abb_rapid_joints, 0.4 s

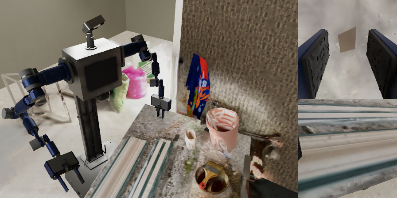R joints -138 72 108 -128 32 18 -23, 437 -396 169, 91 0 -42, 12 -96 25, 86. L joints -37 -50 106 -134 -9 73 35, 168 465 17, 0 1 -100, -96 -28 0, 34. Torso joints 675. Base. Head 25 50. Camera 1334 -673 1290, -62 54 -56, 66 75 0
T_ROB_R: MoveAbsJ [-137.9,71.6,107.6,-127.6,32.0,18.0,-23.3], vmax, fine, tool0;
T_ROB_R: g_MoveTo 86.0;
T_ROB_L: MoveAbsJ [-36.9,-50.1,105.7,-134.4,-9.0,72.6,35.1], vmax, fine, tool0;
T_ROB_L: g_MoveTo 33.8;
Set_torso [674.8];
Set_base [0.0,0.0,0.0];
Set_head [24.9,50.0];

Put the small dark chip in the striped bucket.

T_ROB_L: MoveAbsJ [-37.2,-50.5,106.1,-133.4,-8.6,71.9,35.4], vmax, fine, tool0;
T_ROB_L: g_MoveTo 31.4;
